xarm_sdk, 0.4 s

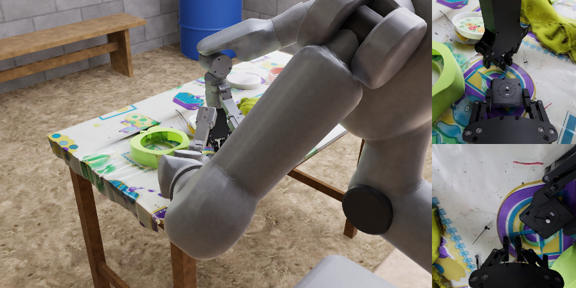R 477 -13 16, -4 -3 -100, 32 95 -4, 10. L 433 57 28, 45 -77 -45, -86 -50 0, 47. Camera -249 744 658, 60 -61 -52, -72 -70 0
right.set_servo_cartesian([476.9, -13.0, 15.8, -177.8, -1.8, 161.1])
right.set_gripper_position(123)
left.set_servo_cartesian([432.7, 57.0, 27.9, -179.6, -63.4, -60.1])
left.set_gripper_position(576)

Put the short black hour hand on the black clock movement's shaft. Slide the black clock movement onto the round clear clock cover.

right.set_servo_cartesian([476.1, -10.5, 12.5, -177.6, -1.7, 161.6])
right.set_gripper_position(127)
left.set_servo_cartesian([429.9, 57.2, 23.9, -180.3, -62.8, -59.5])
left.set_gripper_position(39)
